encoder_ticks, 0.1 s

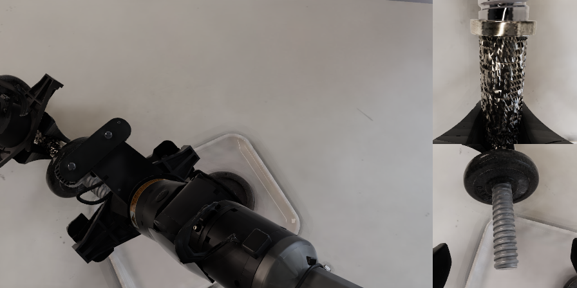R joints 48 110 -79 -3 22 3, 298 122 124, 38 51 -78, 80 -60 0, 99. L joints 2 109 -67 -33 44 -29, 392 256 52, 21 -34 -92, 79 -49 36, 23. Camera 92 -18 647, 48 5 -88, 11 -99 0
2594,3302,1150,2018,2301,2087,99,2075,3293,1289,1671,2547,1714,23

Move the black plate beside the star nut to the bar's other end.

2598,3343,1079,2023,2318,2085,100,2075,3293,1289,1671,2547,1714,0
